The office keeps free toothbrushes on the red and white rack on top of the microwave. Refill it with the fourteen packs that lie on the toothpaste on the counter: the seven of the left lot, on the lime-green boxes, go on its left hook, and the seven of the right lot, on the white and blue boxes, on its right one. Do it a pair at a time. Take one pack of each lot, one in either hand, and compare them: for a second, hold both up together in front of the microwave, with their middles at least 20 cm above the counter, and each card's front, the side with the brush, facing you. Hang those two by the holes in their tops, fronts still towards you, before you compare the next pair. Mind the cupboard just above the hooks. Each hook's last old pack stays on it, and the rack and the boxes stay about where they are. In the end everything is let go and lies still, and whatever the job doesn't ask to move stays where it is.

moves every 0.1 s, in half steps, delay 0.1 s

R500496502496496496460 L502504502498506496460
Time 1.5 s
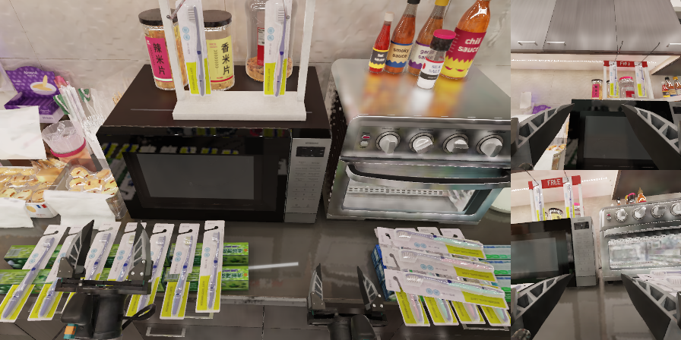C542 R540644335501481598600509501076e527649193 L437605334503451587600499497077e425649197

R500494504492492492460 L502506506494510492460
R506480506485486483472 L505514512485522487472
R507472510479478477491 L509518516481532481490
R511454513474472469500 L511522519475540481500
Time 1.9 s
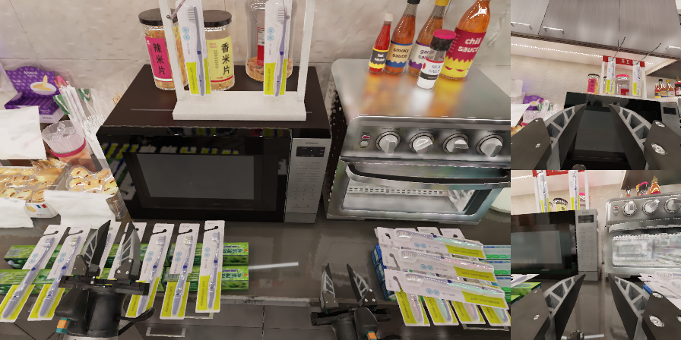C542 R539643336491492599600502509035e534650194 L438607336510458590598490485036e420648198

R513452515470468464500 L513526521469546480500
R515442515472464459500 L513524521463546486500
R517444517474464457500 L515528523461544490500
R521444517476464457500 L519528521460540498500
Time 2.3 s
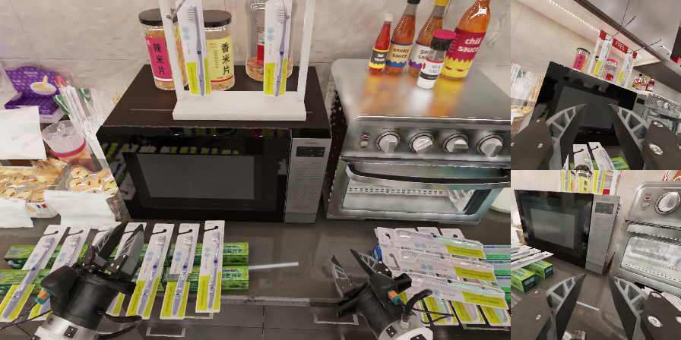C542 R541636339468521592592483536034e559649204 L442614340536479591586469459035e407646203

R523450515474464457500 L521530519458538504500
R529456512474464455500 L525524515456534510500
R533458512473464453500 L525526515455530516500
R540468506471468453500 L528520508459526522500
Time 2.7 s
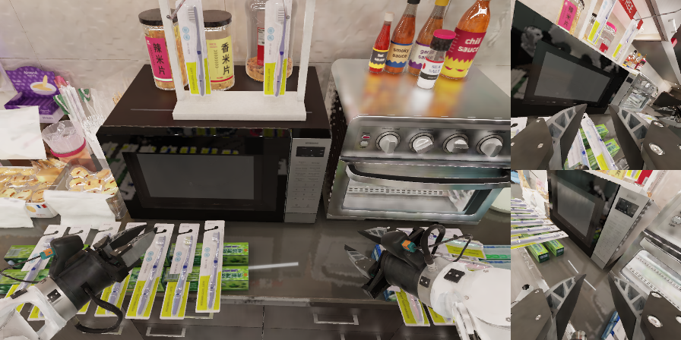C542 R545627341455551574569467565034e589632225 L447621343560510579574456450035e394643218

R544474502474472455500 L530522506459522526500e437456602
R552486493474474459500 L532520502463516526500e439444595
R557496487474478459500 L530522498465510528500
R567506482474484463500 L534520494465508528500
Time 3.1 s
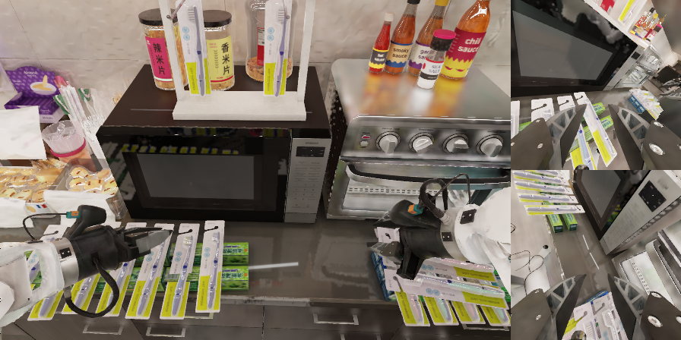C542 R553623339462577551541465584034e603605238 L454626344565543562575454453035e382634239

R569512478474486467500e504452528 L534518494468506530500e441382591
R571520478477494475500e506450508 L530522494468502532500e457380590
R569522478479500481500 L522530493468498534500
R569528476481500487500 L532528490470494534500
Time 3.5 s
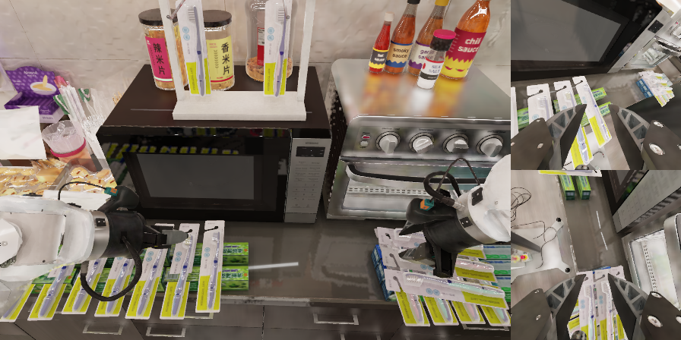C542 R567627335476591533527473593034e604595243 L461629343554569547583461461035e375615259

R571528478481502491500 L538526490472490534500
R573532480482502497500 L538528490474486533500e553454597
R575530484482502499500 L536528492478482533500e553434587
R581530488482502503500 L528534494486478533500
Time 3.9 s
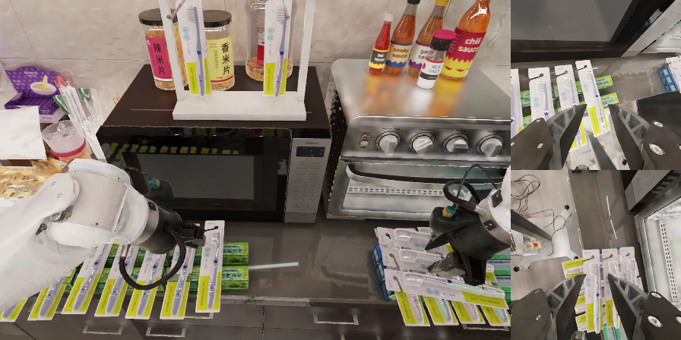C542 R582634330481596519525486596034e605586242 L469635341528590534595479479035e386604281

R584528491482498505500 L526536497494474532500
R574524496484496507500 L516536499504474528500e543420546
R566518498488494505500 L506532500511476521500
R548512499492496502500 L500524498511486513500
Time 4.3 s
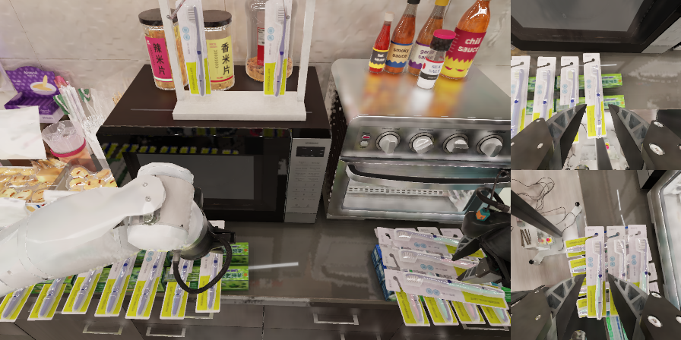C542 R595638329476597509522496598034e604579245 L472641341506593537600495497035e394590291

R532508498494498502500 L502512498508494508500e513468509
R514504499 L500504500504496504500e504472504
R506500500
hold
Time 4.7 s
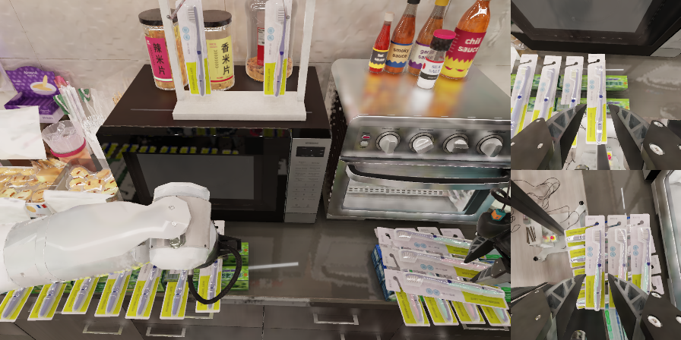C542 R601639329474596505520500598034e602576249 L472643341499591542600500502035e396586293

hold
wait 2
R502506502 L504506502
R502512504502500502500 L510514503502500498500
R502532506 L512534503
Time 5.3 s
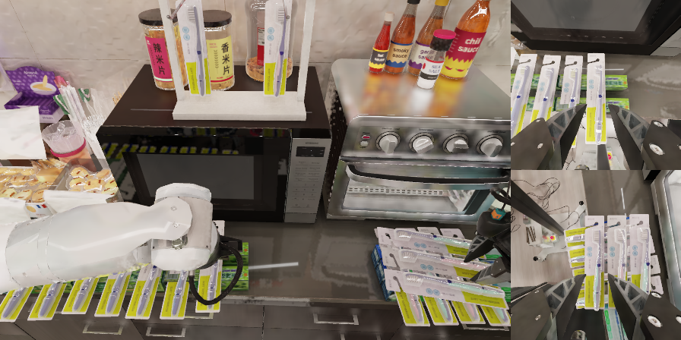C542 R601640329474596506520500598034e602576249 L473644341499591542600500502035e397585293

R504546504502498502500 L512550501502502498500e508486506
R504554500 L510558501e508482506
R502556500e498502506 L500556502
R502546498e498498506 L500548500
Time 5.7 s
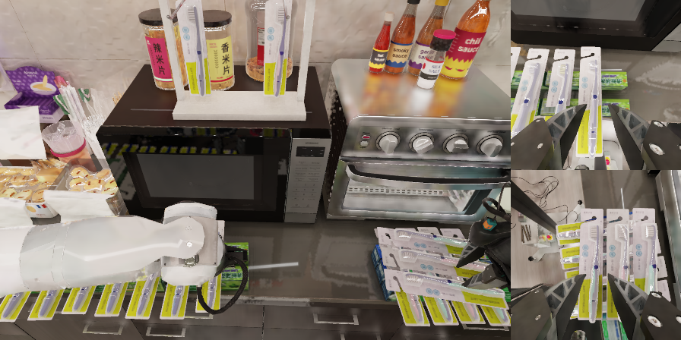C542 R601649331473596507519498598034e602578250 L475653342501590544600498501035e398585294

R504532496 L498536498
R502516500 L500520500e506486504
R500512498 L498514500e506478504
R500506500500500500466 L498504502500500502466
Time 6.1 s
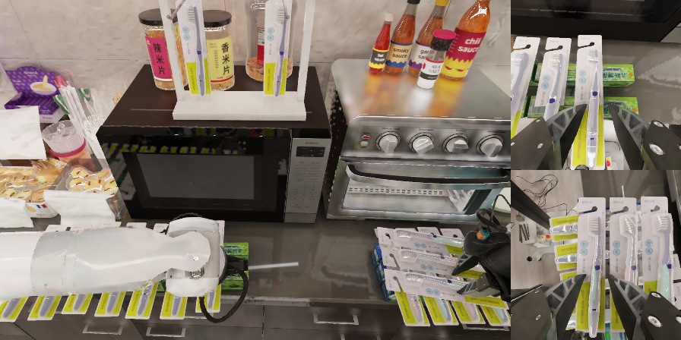C542 R601654330473596507519498598034e602578250 L476660342501590543600498501035e399585295

R500504500500500500466 L498504500500500500466
R500502500500500500480 L500500502500500500480
R500502500500500500480 L500500500500500500480
R500502500500500500481 L500500500500500500480
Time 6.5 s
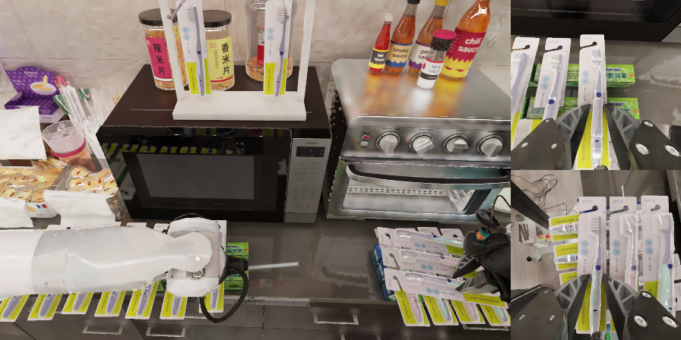C542 R601655330473596507519498598020e602578250 L475660342501590543600499501021e399583295

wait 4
R500494498 L500494500
R500486498 L500488500
R494462502506504500490 L500470500
R492444504514508497490 L498456500e500462496
R457436514530514500490 L490442495516506501490e481454483
R423436522544520504490 L479436485532514502490
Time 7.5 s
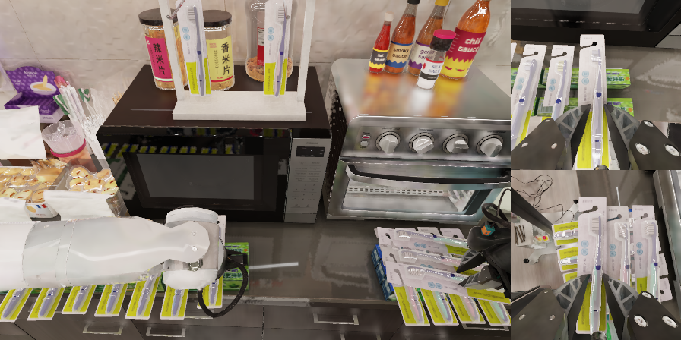C542 R600647331475596515524491597020e604578244 L475653342501589546600499500021e398580293

R399442523547522511490 L481448481536518498490
R391446526545522516490 L485458491540518494490
R389454522541520520490 L492466498540516492490
R387456522539520522490 L496468502538514492490
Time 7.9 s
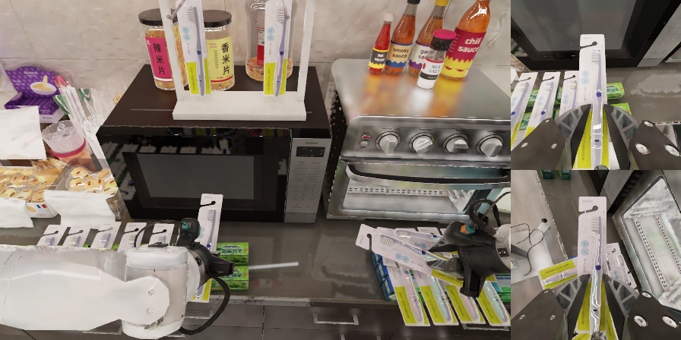C542 R581637337473583549543465583020e607585227 L472642341509572568599498488021e388577286

R395460522535520524490 L498470508538512490490
R397464520533518526490 L501472512538512490490
R405468517532520528490 L501474514536510490490
R407470517530520530490 L503472518536508490490
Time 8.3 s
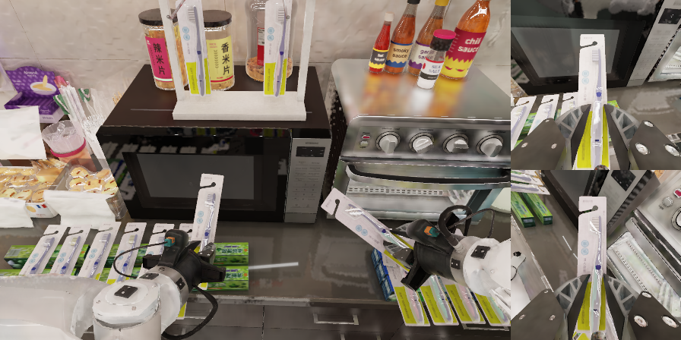C542 R560628343470560574563455563020e606590221 L472634344521548585598496479021e382580281

R411472517530518530490 L503470520536506490490
R411474517528516531490 L501470524538504490490
R413478517526516533490 L498468528540502490490
R415478517526518535490 L498468528538500490490
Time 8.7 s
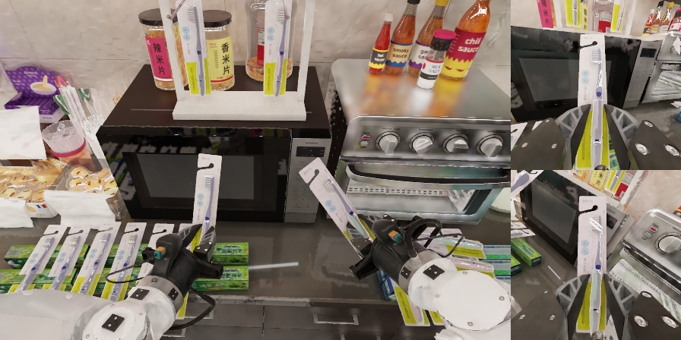C542 R543620348471533590582460541020e606588226 L472626349527520594596495473021e381584280

R417480517526518537490 L496464530538496492490
R417480517526518537490e473492630 L492460530540492492490
R419482518524518535490e457516639 L488458529538488496490e519544517
R419478520524518539490 L483456527536482498490e519552515
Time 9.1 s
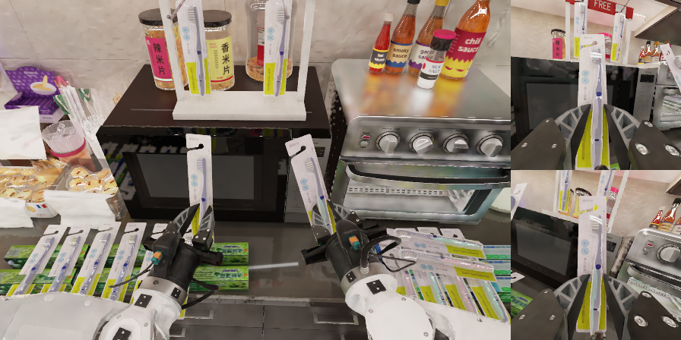C542 R527614353481507598595478520020e602582249 L471617354524490597597497476021e384589283

R433478520522516531490 L481458523528480498490
R445482517517516525490 L487468517518482501490
R465484514511512517490 L490480509510488501490e506532500
R472488509507506510490e473532527 L496490504506494502490e495538488
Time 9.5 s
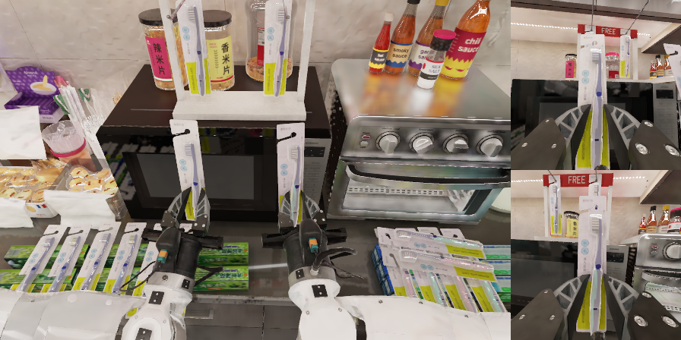C542 R515610357494490599600497506020e590587272 L468609358512472595599500488021e388595286

R492490506504504504490e492524506 L494496504
R496496502 L498496502
R500494502
R500494500
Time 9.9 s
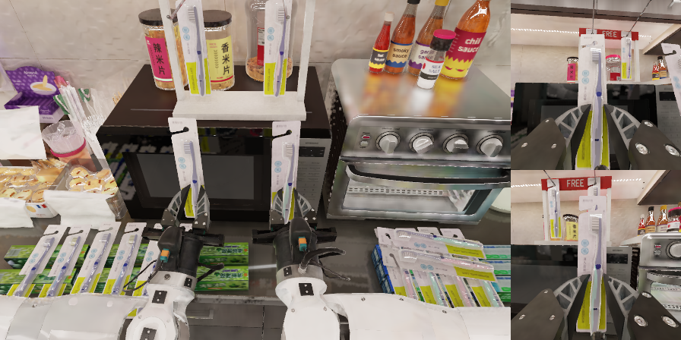C542 R513609357496488599600500504020e587591275 L467609359510471595599501490021e387600285

R500494500
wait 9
R506486502 L500490502500502500490
R512472501502500500490 L500480504500504502490
R526436503506502502490 L500452506506508502490
R536412504508502502490e534490458 L500432508508514500490e466496468
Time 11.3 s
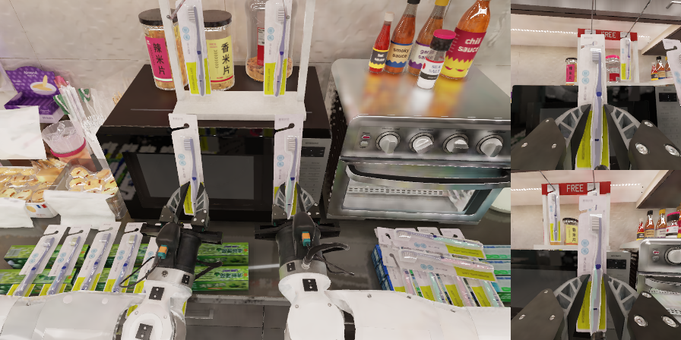C542 R515603358497486599600500503020e590589272 L468604359514470594599502486021e385598283

R546382506514504501490e539490450 L501414510512512495490e470500470
R552378507514504501490 L499406512516506493490
R544388506512502501490 L504416508514504495490
R538406504510504501490 L500430504508500496490
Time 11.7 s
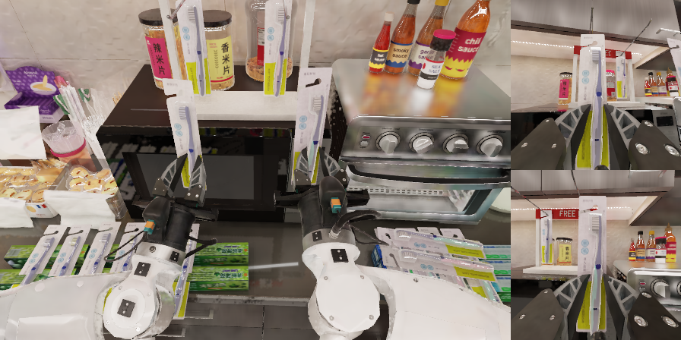C542 R525579359499477597600500501020e596585263 L468587362518461590598501480021e381596280

R524438501506502502490 L500454502
R516462501e507502486 L502468500e498506498
R508486502e504508494 L502488500e498512496
L500496498
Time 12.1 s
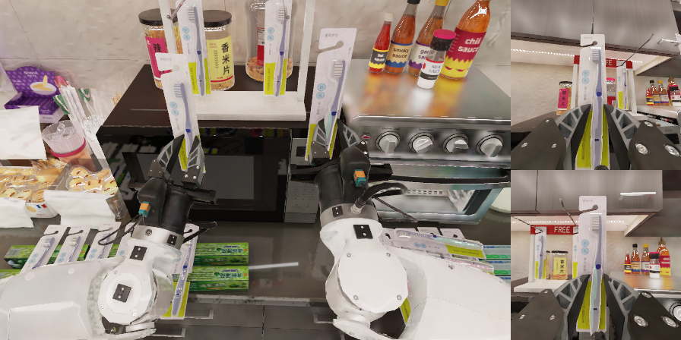C542 R528569359500474597600500501020e598583260 L468580362517459590598500481021e381595279

R500504502
R500504500
R500504500
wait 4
R486496503502498500490 L496486500504500500490
R472490504502496500490 L492472498506500498490
R444478507502488500490 L492446498508500498490
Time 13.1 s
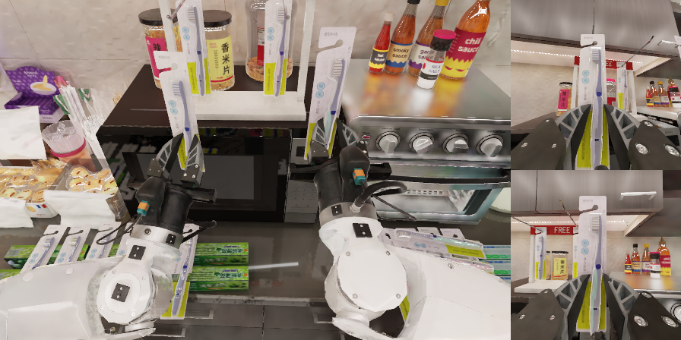C542 R526570360499474597600501501020e598583261 L467579362517458589598500481021e381595279

R428468510502482500490 L496428500508500502490
R432466508504484502490 L498432504502500504490
R446470507502490502490 L500446506496500502490
R462480504502494500490 L502466504496500502490e498496498
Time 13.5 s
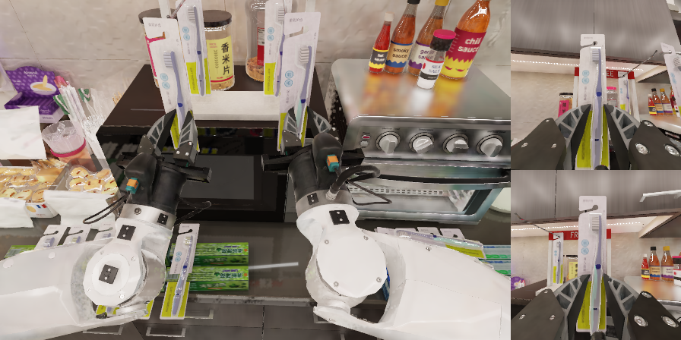C542 R514565361489474596599501512020e594582267 L467567363518457588598502481021e380591278

R476484501502496500490e491508515 L502478502496500502490e498502498
R490494503e496512506 L500494502
R496496500 L500494500
R500498500
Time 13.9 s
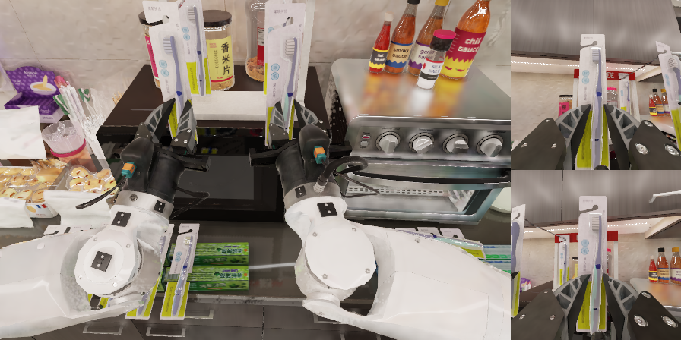C542 R509563362487473595599501514020e592582270 L467563363518459590598502481021e379591278

hold
R498498506 L500498504
R499496512 L501498510
R499498516 L501498518
R501498518 L501498520
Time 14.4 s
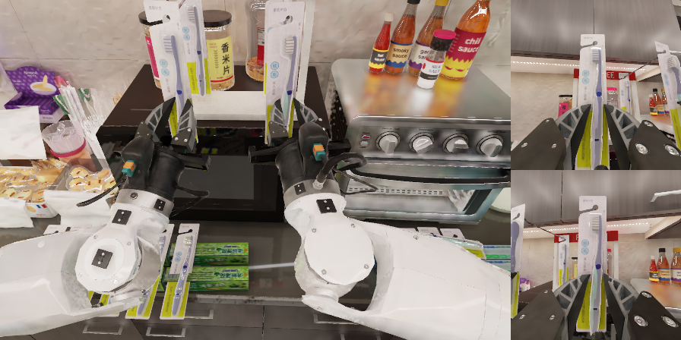C542 R509563364487473595599501514020e591582271 L467563365518459590598503481021e380591278

R501504522 L501502520
R501510524 L501508522
R499512526 L502510528
R500510530 L502510532
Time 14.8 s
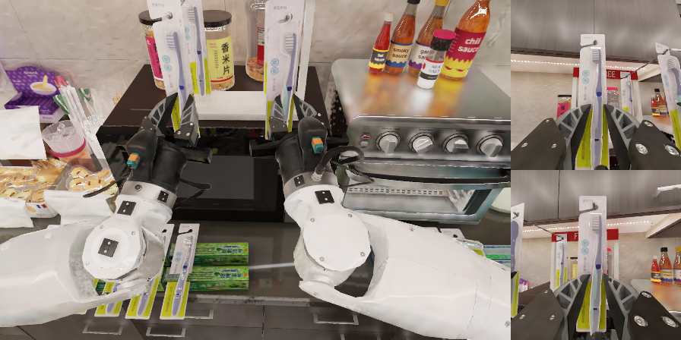C542 R509563367487473595599501514020e590583272 L467563369518459589598502481021e381591280

R503504552 L503506552500498500490
R504502570502504500490 L504504570500496500490
R507502598500510500490e456518544 L501504598500492500490
R504504618500510500490e443522553 L502500618500490500490e561522549
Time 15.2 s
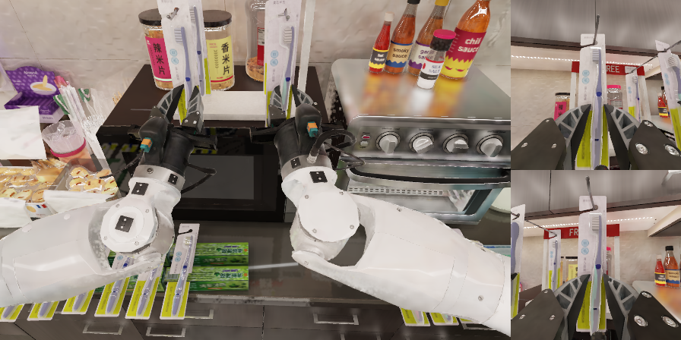C542 R509564382488473595599500512020e584584278 L468565384516459590599503484021e387592286

R510500612500510502490 L500498610500490500490e561524545
R511500596500510500490 L499500594500492498490
R505498564500506500490 L499500564500494498490
R506498538 L500500540
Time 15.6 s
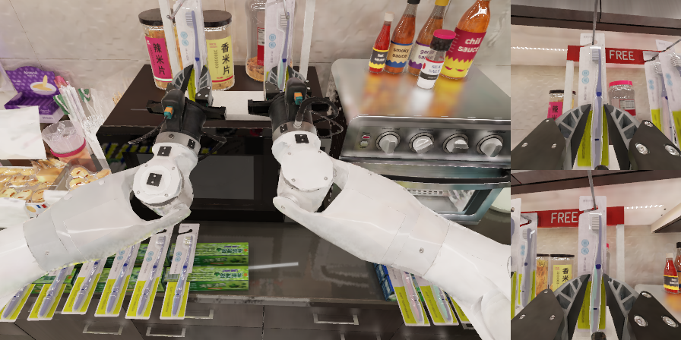C542 R510565401494473596600500507020e575586285 L468565403511459591599502489021e397595293

R503498518 L501498518
R500498506e494510504 L500498506
Re496510502
hold
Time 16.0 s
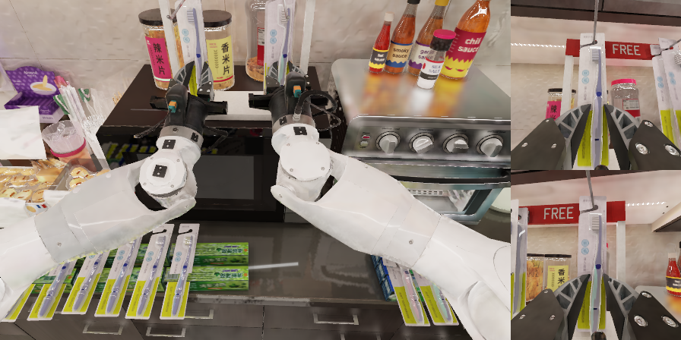C542 R510564403494473596600501506020e573586287 L468565405510459591599502490021e399595294

hold
R500498500500502500515 L500498500500500500514
R500500500500502500515 L500498498500500500514
R500500500500500500511 L500500498500500500512
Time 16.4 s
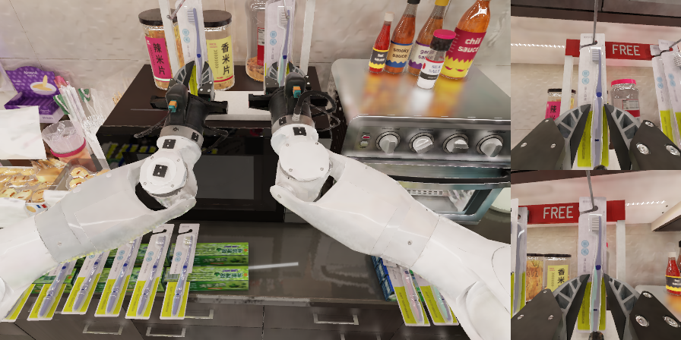C542 R510565403495473596600501506032e573587287 L468565405510459591599502489031e400595294

hold
hold
hold
hold
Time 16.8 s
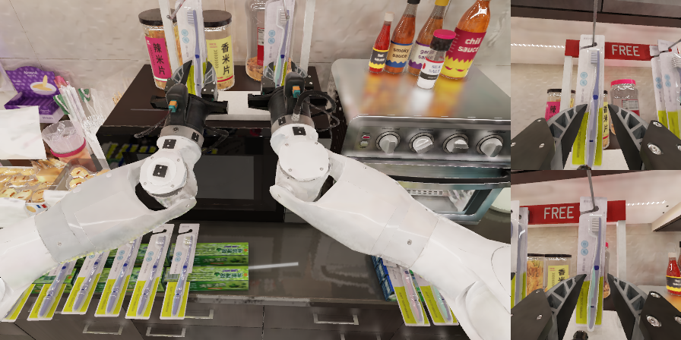C542 R510565403494473596600501506033e573587287 L469565405511459591599502489033e399595294

R502500492 L500500496
R499500484 L499500490
R498500464498498494500 L499500476
R499500450493496486500 L498500464
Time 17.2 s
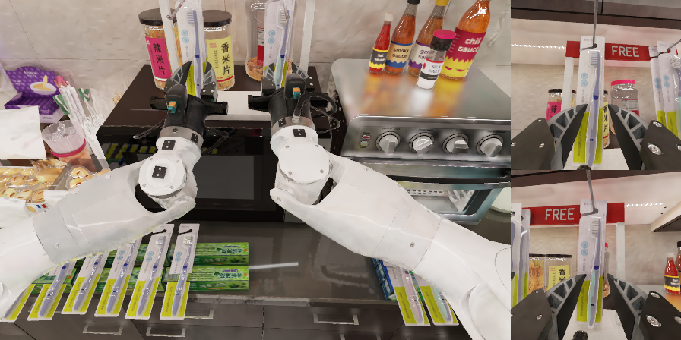C542 R510565400494474596600499506033e577586284 L468564402510459591599502490033e397594293

R516508431484490469500 L499516450484500501500
R528520416473486453500 L499530440466500502500
R553528415471486453500 L500536434464502502500
R559534415472484457500e579488398 L499544436466502502500
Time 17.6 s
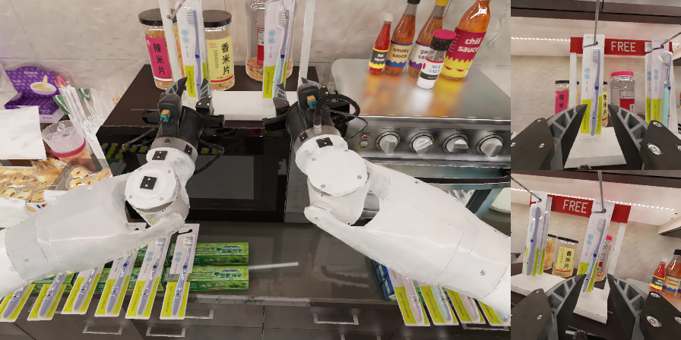C542 R515568387483491598596476515033e588582273 L467569393510474596600501490033e392594290

R576548424472486461500e566500396 L497560442466502502500e473512475
R578546430474486467500 L495562444468502500500e477516479
R585550439474488471500 L493570446468500500500
R585554445474488471500 L493570446468500502500
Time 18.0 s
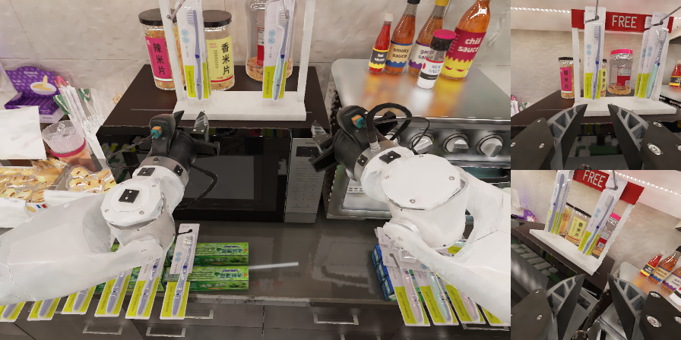C542 R530579372473518595584456532033e601580253 L466583381510500599599500490033e386594285

R587560451475488473500 L493572448468500502500
R588560457477490477500 L493572448470500502500
R592564463475490477500 L493576448470500502500
R592566463475488477500 L491576448468500502500
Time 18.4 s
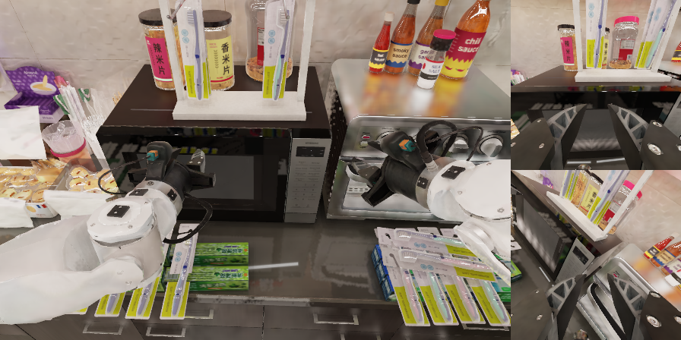C542 R547591361470541586570448549033e606582238 L464598371509523597600499491033e383595281

R596568467475490479500 L491574450468500502500e491516488
R596572469473488481500 L491574450470498500500e493518488
R597574471473488481500 L493576450470498500500
R599576473471488482500 L491574450470498502500
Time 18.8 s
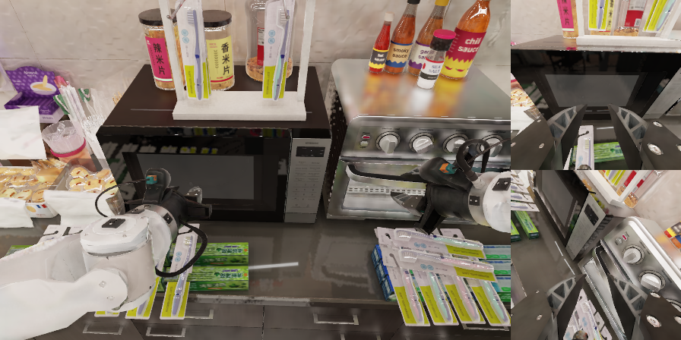C542 R566606354469561573555449566033e606583232 L462615360508545589600497492033e381597279

R597580475469486484500 L491576450468498502500
R595582477469484484500 L491576450466500502500
R591586479467484484500 L491574452466500502500
R589586481465484486500 L490574454466498502500
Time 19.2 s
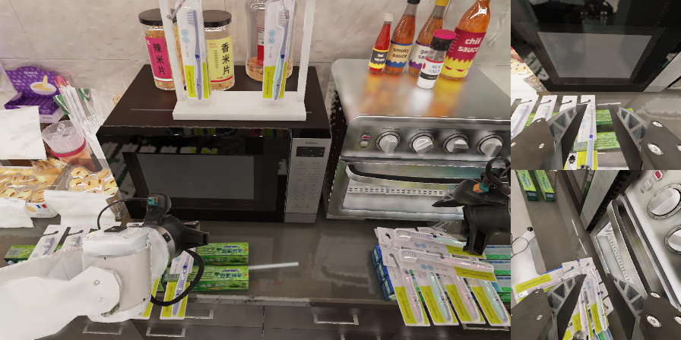C542 R586622349471579554540458582033e606583236 L460630350507565575600497493033e380598278

R581584484461482488500e484506575 L492572458464496504500e502488504
R575580486459482488500e475510589 L490570460464496504500e505484510
R548560493466486494500 L495552474470498502500
R532542496472490496500 L495542482472498502500
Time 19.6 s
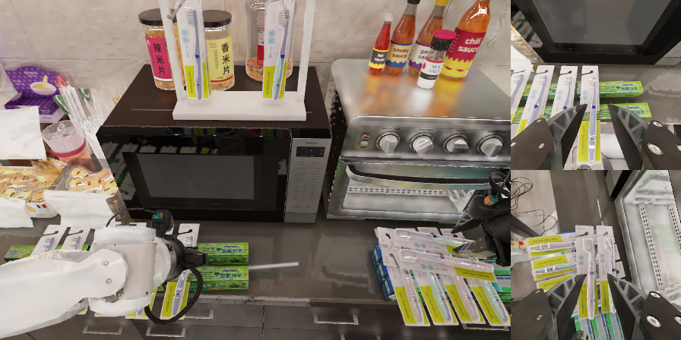C542 R601638345473593526524480595033e602583250 L459645341505582556600497496033e381597278

R518526497482492497500 L498524494482498501500
R510516497488496499500 L500514500490498501500e505474512
R506508498494500500500 L500506500e502474508
R500504500
